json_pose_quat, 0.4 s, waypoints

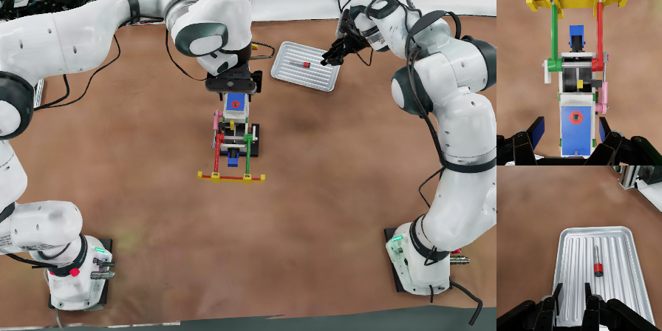R 681 -311 115, 13 60 -79, 94 -32 -8, 33. L 359 25 342, -4 -1 -100, 9 100 -1, 75. Camera -271 20 1221, 43 -2 -90, -4 -100 0
{"right": {"position": [0.681, -0.311, 0.115], "rotation": [0.219, -0.777, -0.540, -0.239], "gripper": 0.033}, "left": {"position": [0.359, 0.025, 0.342], "rotation": [0.021, -0.043, -0.999, 0.004], "gripper": 0.075}}

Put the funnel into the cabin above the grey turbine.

{"right": {"position": [0.718, -0.321, 0.090], "rotation": [0.193, -0.778, -0.530, -0.276]}, "left": {"position": [0.359, 0.028, 0.347], "rotation": [0.022, -0.044, -0.999, 0.003], "gripper": 0.076}}
